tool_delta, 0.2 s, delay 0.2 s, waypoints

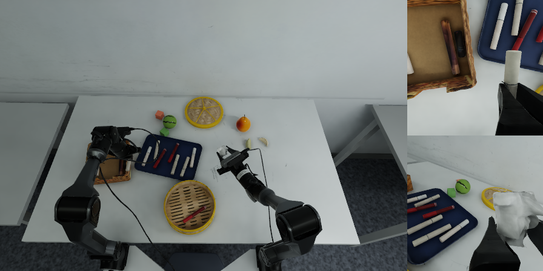R 98 869 478, -49 24 84, 84 -14 53, 43. L -298 876 454, 9 99 12, 100 -9 0, 14. Camera 1045, 1 84 54, 100 -2 0

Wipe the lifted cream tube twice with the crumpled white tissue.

R498528483492499501495 L518429516508502498486
